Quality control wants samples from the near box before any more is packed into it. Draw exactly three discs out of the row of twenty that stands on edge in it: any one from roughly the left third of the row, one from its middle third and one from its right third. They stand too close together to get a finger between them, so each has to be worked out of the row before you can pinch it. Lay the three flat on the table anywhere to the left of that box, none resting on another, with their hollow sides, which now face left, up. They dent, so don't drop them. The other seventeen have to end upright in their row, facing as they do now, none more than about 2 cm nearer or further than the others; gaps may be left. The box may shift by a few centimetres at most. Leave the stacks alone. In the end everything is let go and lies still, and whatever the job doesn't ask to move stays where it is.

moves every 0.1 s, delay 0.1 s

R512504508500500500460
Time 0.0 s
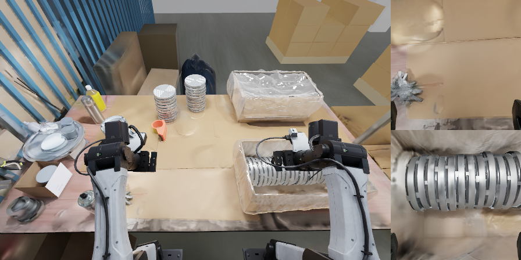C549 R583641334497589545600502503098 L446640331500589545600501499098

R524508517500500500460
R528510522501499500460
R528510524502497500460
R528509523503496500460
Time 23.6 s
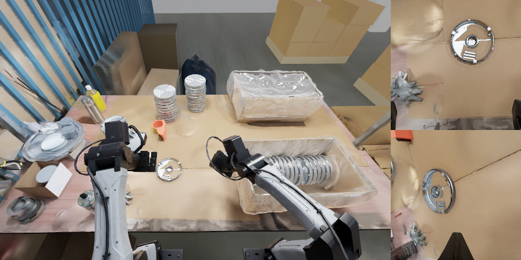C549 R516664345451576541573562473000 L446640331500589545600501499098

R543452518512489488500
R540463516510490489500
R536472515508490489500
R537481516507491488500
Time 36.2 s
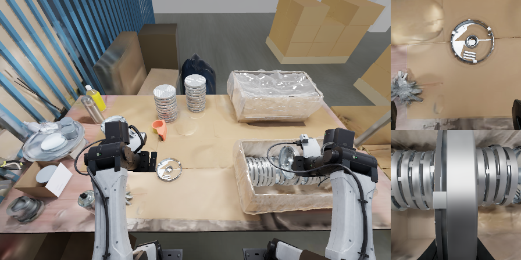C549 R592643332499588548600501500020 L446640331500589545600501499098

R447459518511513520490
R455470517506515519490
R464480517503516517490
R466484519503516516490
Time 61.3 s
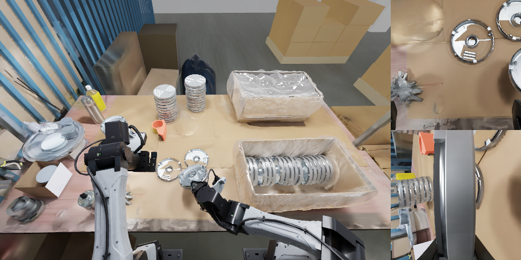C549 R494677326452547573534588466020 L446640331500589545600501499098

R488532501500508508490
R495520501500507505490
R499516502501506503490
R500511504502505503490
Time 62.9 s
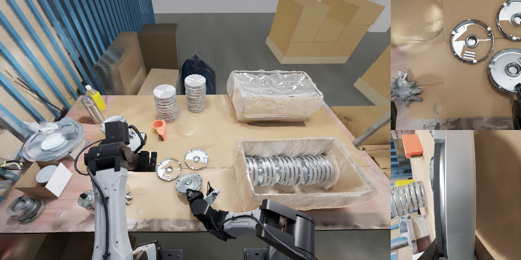C549 R489698327452543577522590463020 L446640331500589545600501499098

R503503500
R503503500
R503503500
R503503500
R503503500
R503503500
R503502500
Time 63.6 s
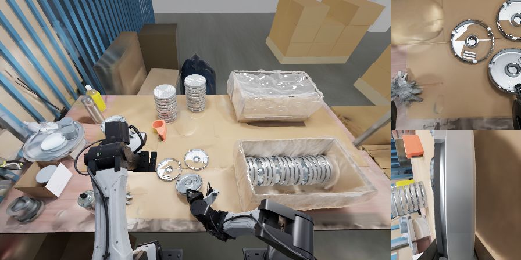C549 R489699327452542577522591464020 L446640331500589545600501499098

R503502501
R502502501
R502502501
R502502501
R502502501
R502502501
R502502501
R502502501
R502502501
R502502501
R502502501
R501502501
R501502500
hold
R501501500
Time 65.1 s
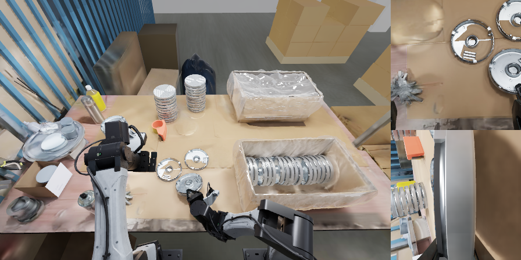C549 R489699326453542578522591464020 L446640331500589545600501499098

R502501501
R502504500500500499514
R502507500500500499510
R503512497500500499519
R499506496500499502509
R499503492501499504511
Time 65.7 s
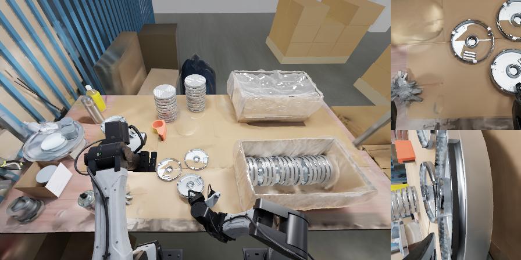C549 R492704326456545578525589463037 L446640331500589545600501499098

R501502488501498504506
R504499482501498503500
R506495479500499503500
R509491474500499503500
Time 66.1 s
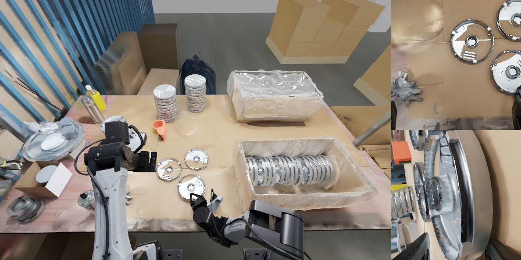C549 R494707322456544578525590463045 L446640331500589545600501499098

R512489470500498503500
R512478473500498504500
R509467477500499505500
R503447484500499507500
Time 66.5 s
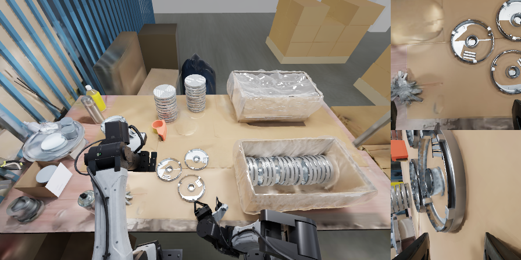C549 R500706313457547577529588463045 L446640331500589545600501499098

R497433490501500509500
R491426495501500512500
R483423497501499514500
R484436498501499513500
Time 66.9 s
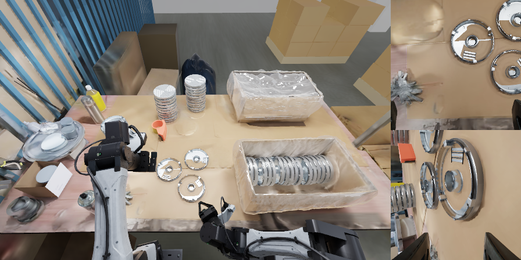C549 R504693309459548578531587462045 L446640331500589545600501499098

R485448498501498511500
R487463498501498509500
R488471498500498509500
R489475497500498508500
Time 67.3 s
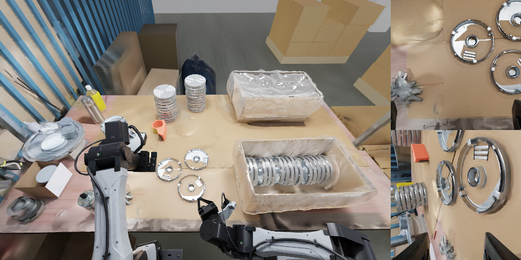C549 R503684309458546578528588463045 L446640331500589545600501499098

R489475497500498508500
R488474498500498509500
R488474498501498509500
R488475498501498509500
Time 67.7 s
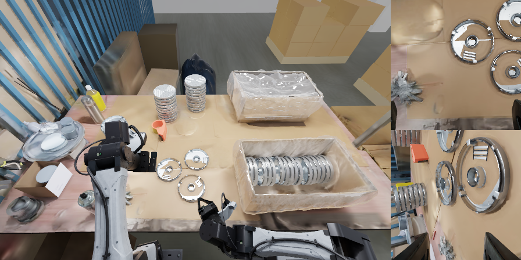C549 R503684309459547578529588463045 L446640331500589545600501499098

R488475498501498509500
R488475498500498509500
R488475498500498509500
R488475498500497509500
R488475498500497508500
R488475498500497508500
R488475498500497508500
R488476498501497508500
R488476498500497508500
R490480497500497507500
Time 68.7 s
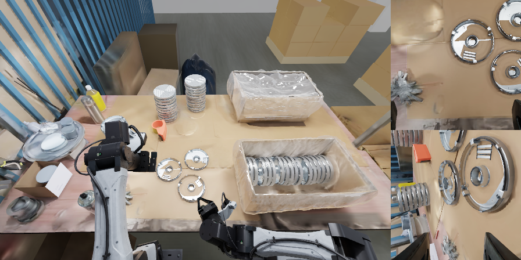C549 R503682309458546578527589463045 L446640331500589545600501499098

R491484497500497506500
R491485497500498505500
R491485497500497505500
R491485497500497505500
R492486497500498505500
R492486498500498505500
R492486498500498505500
R492486498500498505500
R492486498500498505500
R492486498500498505500
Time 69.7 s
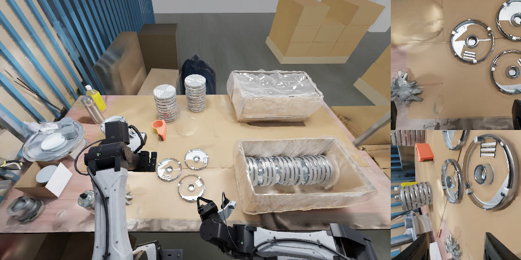C549 R502681309457545578526589463045 L446640331500589545600501499098

R493488498500498504500
R495492497500498503500
R497496498
R498498498
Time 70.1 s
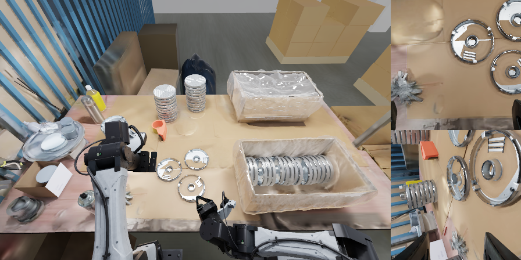C549 R501678309455543578523590464045 L446640331500589545600501499098

R498498498
R498498498
R498499499
R498499499
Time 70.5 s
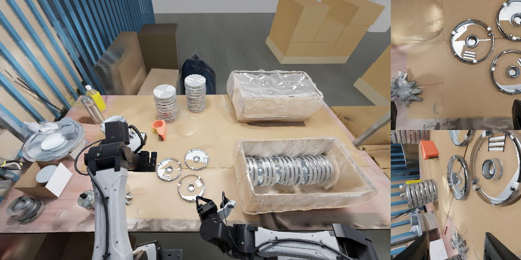C549 R501678309455543578523590464045 L446640331500589545600501499098

done
